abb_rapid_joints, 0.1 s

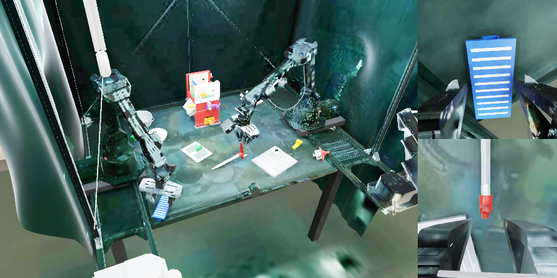R joints 15 17 8 -1 59 10, -111 -51 96, -1 8 -100, 99 11 0, 34. L joints -65 4 43 0 43 -121, -261 358 28, 0 0 -100, -58 -82 0, 54. Camera -1021 484 936, 73 -30 -62, -38 -93 0
T_ROB_R: MoveAbsJ [15.1,16.6,8.2,-1.1,59.0,9.6], vmax, fine, tool0;
T_ROB_R: g_MoveTo 34.5;
T_ROB_L: MoveAbsJ [-65.4,4.1,43.2,-0.1,42.7,-121.4], vmax, fine, tool0;
T_ROB_L: g_MoveTo 54.1;

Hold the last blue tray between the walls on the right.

T_ROB_R: g_MoveTo 33.7;
T_ROB_L: MoveAbsJ [-65.4,5.6,43.7,0.0,40.9,-121.4], vmax, fine, tool0;
T_ROB_L: g_MoveTo 55.2;
